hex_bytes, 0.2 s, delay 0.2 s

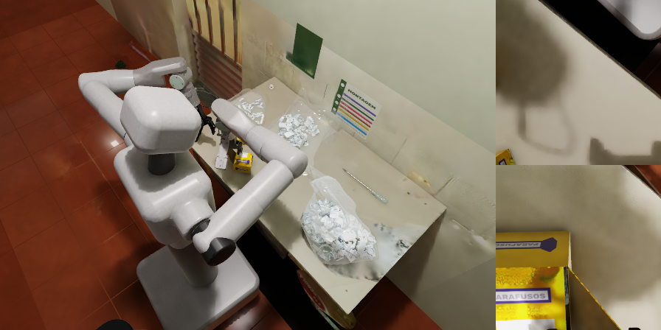R -60 1047 784, 4 98 17, -98 0 20, 49. L -173 1025 866, 28 92 -26, -93 33 18, 60. Camera 1127, 0 83 56, 100 -1 0

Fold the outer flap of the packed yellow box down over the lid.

7F67037CD7F57FD8004AB800800800800800800241
